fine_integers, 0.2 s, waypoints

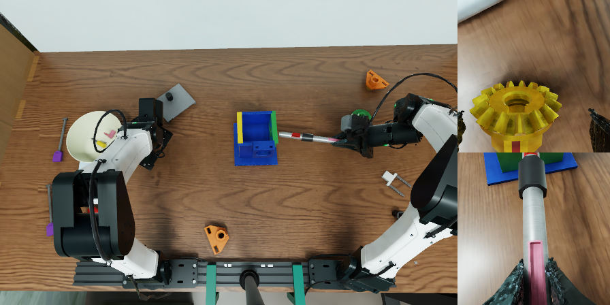R 358 -249 87, 14 77 -62, 99 -17 1, 16. L 356 306 42, 21 31 -93, 89 -46 5, 76. Camera 68 33 799, 34 4 -94, 0 -100 -4
35778,-24893,8667,-18452,-15625,-8955,1584,35587,30574,4220,-25050,-15383,-5193,7580

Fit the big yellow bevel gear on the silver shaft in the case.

35835,-24317,9132,-18241,-15421,-9384,0,34707,30180,2463,-25165,-15281,-4411,7624
